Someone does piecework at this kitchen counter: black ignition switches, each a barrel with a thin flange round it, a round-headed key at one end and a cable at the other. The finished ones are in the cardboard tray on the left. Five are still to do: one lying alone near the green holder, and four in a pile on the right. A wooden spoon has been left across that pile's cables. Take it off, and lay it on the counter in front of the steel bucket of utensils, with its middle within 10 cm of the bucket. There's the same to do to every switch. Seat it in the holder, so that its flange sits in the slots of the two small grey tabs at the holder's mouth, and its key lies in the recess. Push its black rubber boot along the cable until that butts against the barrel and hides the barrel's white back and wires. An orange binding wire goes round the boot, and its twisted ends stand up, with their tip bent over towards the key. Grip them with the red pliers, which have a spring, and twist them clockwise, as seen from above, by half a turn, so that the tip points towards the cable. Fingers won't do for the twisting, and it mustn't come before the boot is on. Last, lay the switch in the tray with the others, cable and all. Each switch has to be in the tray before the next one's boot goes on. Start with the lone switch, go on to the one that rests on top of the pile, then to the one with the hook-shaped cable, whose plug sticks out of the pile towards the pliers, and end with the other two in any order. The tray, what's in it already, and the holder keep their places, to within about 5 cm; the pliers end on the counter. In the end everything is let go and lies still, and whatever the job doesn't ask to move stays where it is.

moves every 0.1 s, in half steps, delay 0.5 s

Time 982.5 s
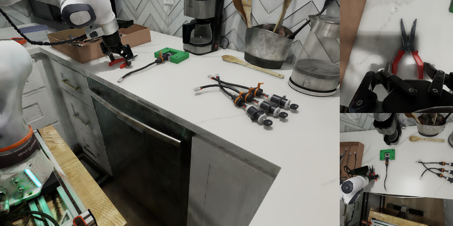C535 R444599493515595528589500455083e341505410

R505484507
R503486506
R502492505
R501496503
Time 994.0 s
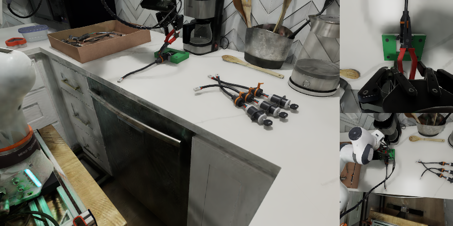C535 R502573512511598513423500564050e406492421

R525508480499540502490
R528508475499550502490
R531510469497556501490
R529510466497560501490
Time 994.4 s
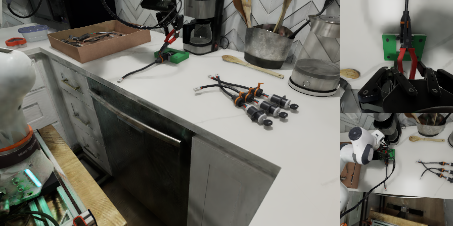C535 R503573511511598513424500565050e406492421

R528510463496562500490
R523510460496562500490
R521510459496562500490e494510510
R516510459496562500490e494508510
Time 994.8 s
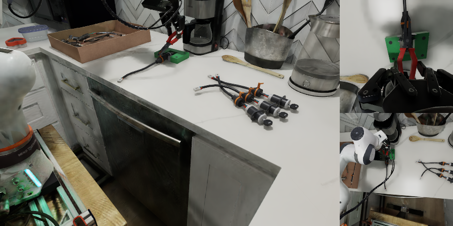C535 R506573508513598512438498578050e406492421

R513508457496564500490
R507508456494564499490
R504506456494562499490
R500506456494562499490
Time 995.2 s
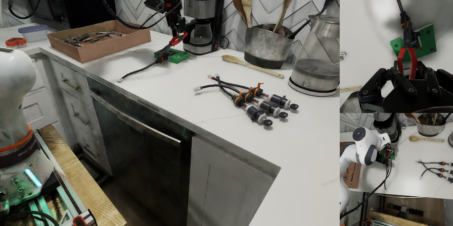C535 R510573501515598508466497594050e405492422

R496506454493562501490
R493504455491562500490
R489504455491562500490
R485504457491562500490
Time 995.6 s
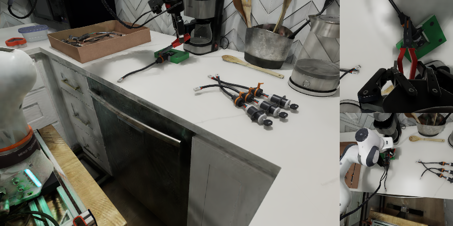C535 R512573495516599505492497600050e404492421

R481502457492562498490
R478502458492562498490e479502504
R474502460492562498490e480502503
R472502461493562501490
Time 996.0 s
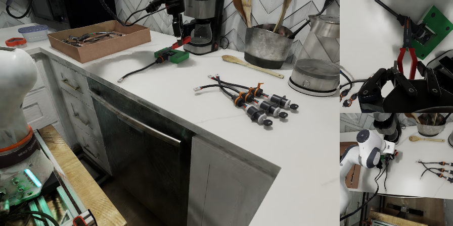C535 R511573488515599500521497598050e401491422

R468502463493562501490
R464500466494562499490
R460500468494562499490
R457500471494562499490
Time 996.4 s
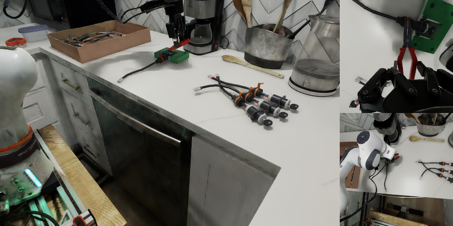C535 R509574482515599495548498587050e399491422

R455498474494562499490
R453498478495562502490
R453498482495562502490
R451498486495560502490
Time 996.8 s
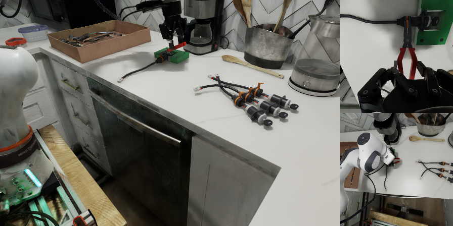C535 R505574476511599490572498570050e396490421

R449498489496560500490
R447498493496562500490
R446498497496562500490e474508506
R446498502496562500490e475508507
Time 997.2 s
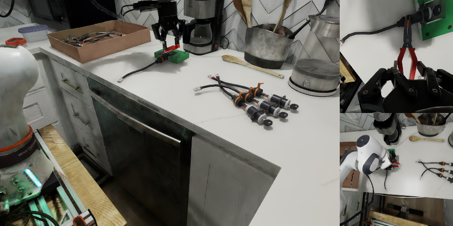C535 R499574472507599487591499542050e391490421

R445496504496562500490
R445496508497562501490
R446496513497562501490
R446494518496562500490
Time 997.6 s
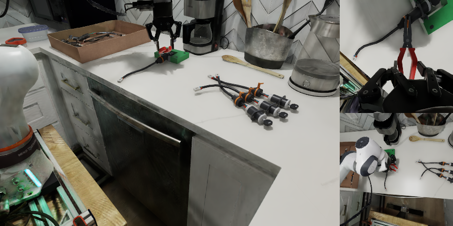C535 R493574469503599485598500518050e389490421

R447494521496562500490
R448494523496562500490
R451494525496560500490
R464494523497546498490
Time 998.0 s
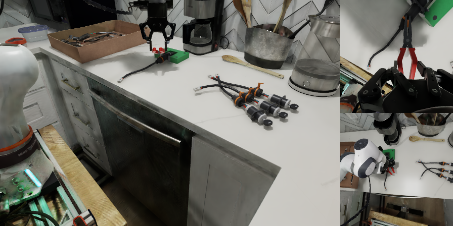C535 R486574469498599485599500489050e386490420

R468494523495540497490
R471494523495538497490
R477494521496532500490
R478494522496530500490
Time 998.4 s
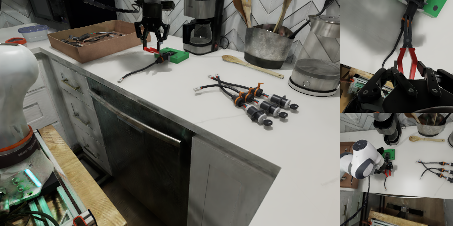C535 R480574470493599486592501462050e383490421

R478494522496530500490
R483492522497526498490e481538530
R484492521497524498490e476546535
R485492522495522497490
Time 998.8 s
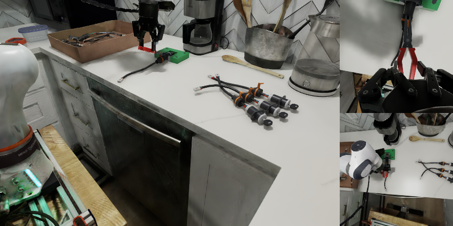C535 R476574472490599487584501446050e381491421

R486492520493520496490
R488492521493518496490
R492492518493514496490e486540529
R495490518495512497490e490536526
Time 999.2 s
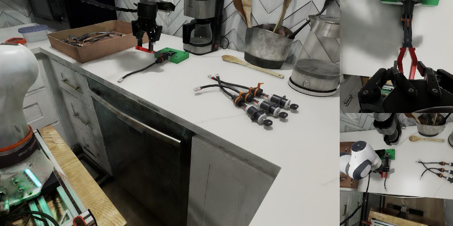C535 R474575473488599489578503438050e379493423

R496490516495510497490
R497490514495508497490
R498490515495506497490
R498490515495506497490
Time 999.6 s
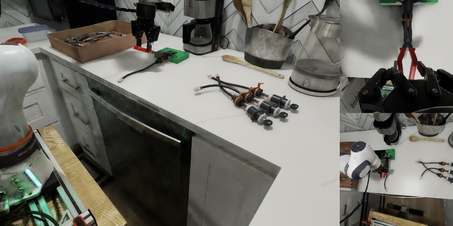C535 R473575474488599489575502434050e378496424

R499490513495504497490
R500492512
R501494510
R503496506
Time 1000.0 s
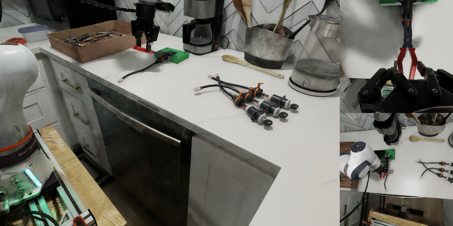C535 R472575474488599489574502433050e377498426

R504496505
R504498505
R504498505
R502498505
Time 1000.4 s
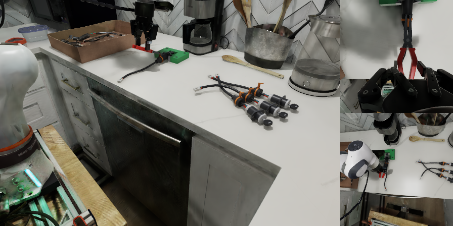C535 R472574475489598486573498432050e376500427

R502498505
R502500505
R500500504
hold
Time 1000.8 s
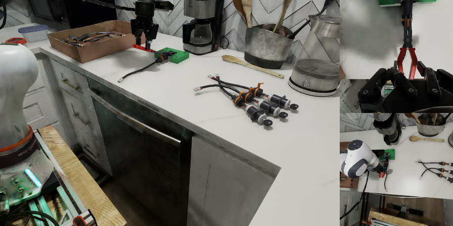C535 R472574475489598486572499431050e376500428

hold
R500498500502500501514
R498496499502500501512
R498494499502500501512
R498496499502500501505e492516509
R490478490e485514506
R482460479
R468464484504494493500
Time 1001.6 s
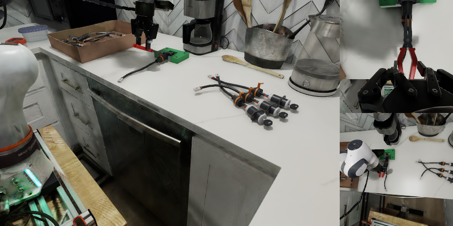C535 R472574476489598487573499431057e376500428

R452476496510488487500
R436510512518480480500e378534477
R432538523523476472500e358548470
R437558526529476466500
